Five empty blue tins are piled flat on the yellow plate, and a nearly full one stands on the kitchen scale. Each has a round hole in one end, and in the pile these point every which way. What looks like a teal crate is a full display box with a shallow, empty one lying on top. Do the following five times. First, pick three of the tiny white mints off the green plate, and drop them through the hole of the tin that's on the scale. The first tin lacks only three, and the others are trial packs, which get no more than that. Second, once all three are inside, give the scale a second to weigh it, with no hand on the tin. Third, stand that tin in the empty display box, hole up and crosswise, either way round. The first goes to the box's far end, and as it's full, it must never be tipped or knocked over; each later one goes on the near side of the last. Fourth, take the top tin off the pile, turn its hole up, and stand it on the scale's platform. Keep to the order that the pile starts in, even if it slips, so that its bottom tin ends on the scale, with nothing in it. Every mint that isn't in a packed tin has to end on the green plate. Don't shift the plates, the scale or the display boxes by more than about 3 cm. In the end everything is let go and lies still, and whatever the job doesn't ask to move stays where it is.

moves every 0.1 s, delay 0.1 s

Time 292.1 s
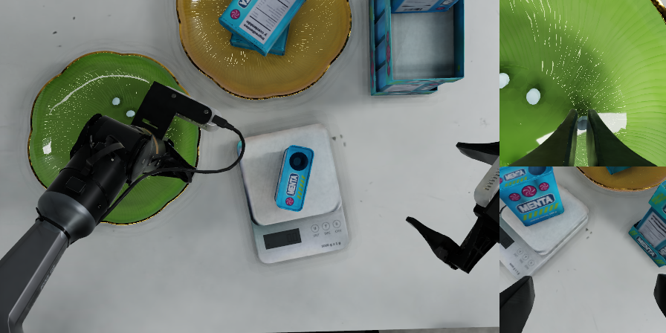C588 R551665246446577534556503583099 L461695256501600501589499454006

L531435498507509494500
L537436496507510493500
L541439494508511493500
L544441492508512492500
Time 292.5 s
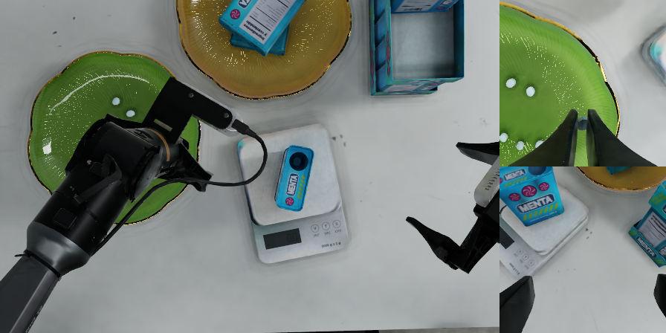C588 R551665246446577534556503583099 L473677257508599510583499444006

L548445491509513492500
L550447491509513491500
L548456491509512492500
L545464492508511492500
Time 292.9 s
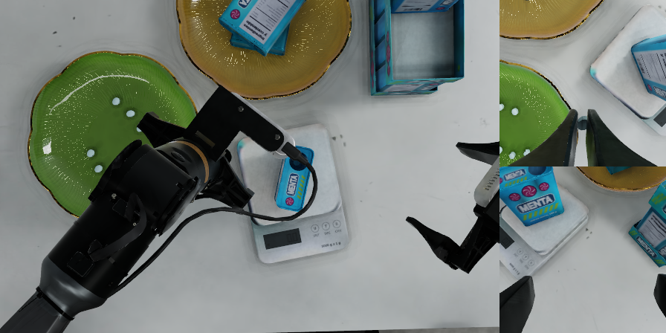C588 R551665246446577534556503583099 L487665256517597516576498435006

L542471492507510493500
L539485493506509494500
L535497494505508495500
L531502496505506496500
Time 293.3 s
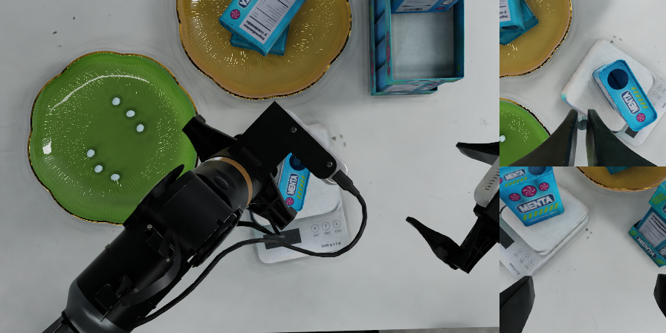C588 R551665246446577534556503583099 L500661254524595520569498427006

L527501498505505496500
L520497500504504497500
L515498501503502497500
L511499502503501497500
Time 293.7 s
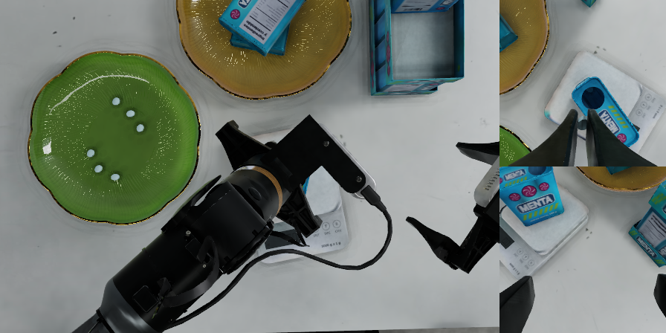C588 R551665246446577534556503583099 L506664253527594521565498424006

L509500501503501498500
L508501500
L506503500
L506504500
